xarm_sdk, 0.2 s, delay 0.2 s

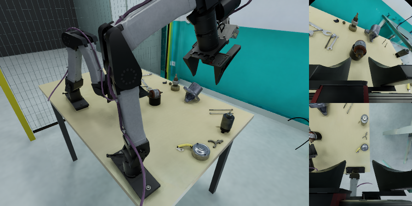R 274 -355 318, 48 -1 -88, 1 -100 2, 87. L 288 22 85, 100 -2 -9, 2 -91 42, 57. Camera -177 -644 529, 53 66 -53, 78 -63 0
right.set_servo_cartesian([273.6, -355.5, 318.1, 179.0, -28.8, 0.9])
right.set_gripper_position(846)
left.set_servo_cartesian([288.4, 21.9, 84.5, 102.4, -64.8, 77.7])
left.set_gripper_position(557)

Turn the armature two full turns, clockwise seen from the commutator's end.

right.set_servo_cartesian([273.3, -355.2, 318.2, 178.9, -28.8, 0.9])
right.set_gripper_position(847)
left.set_servo_cartesian([282.2, 21.1, 74.3, 97.1, -5.7, 85.0])
left.set_gripper_position(554)
